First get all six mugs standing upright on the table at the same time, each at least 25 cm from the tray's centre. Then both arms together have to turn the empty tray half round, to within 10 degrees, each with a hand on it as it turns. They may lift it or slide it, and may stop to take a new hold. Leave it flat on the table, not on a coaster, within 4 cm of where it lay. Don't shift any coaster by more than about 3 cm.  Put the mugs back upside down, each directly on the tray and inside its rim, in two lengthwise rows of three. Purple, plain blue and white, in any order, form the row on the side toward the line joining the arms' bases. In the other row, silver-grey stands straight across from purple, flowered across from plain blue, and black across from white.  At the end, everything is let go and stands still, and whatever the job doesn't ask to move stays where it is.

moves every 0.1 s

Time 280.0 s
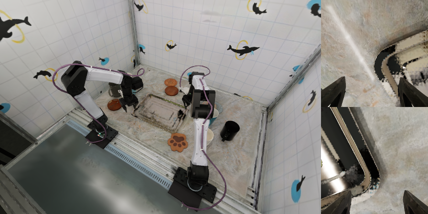C547 R547684424492599509579501561057 L450680407498600497582503557057

L507513500503491497500
L507506500502495497500
L503505498
L501505497
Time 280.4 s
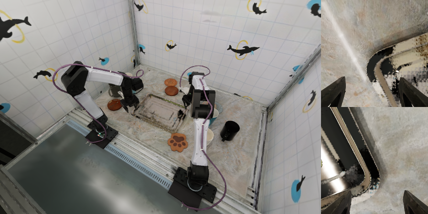C547 R547684424492599509579501561057 L451682408501600500579499562057

L499505496
L499504496
L499502497
L500501498
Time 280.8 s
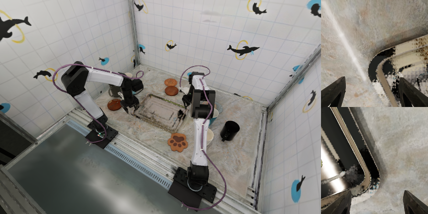C547 R547684424492599509579501561057 L451683407501600500578500562057

hold
hold
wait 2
R497507501 L502508499
R493515501500499500500 L504516499
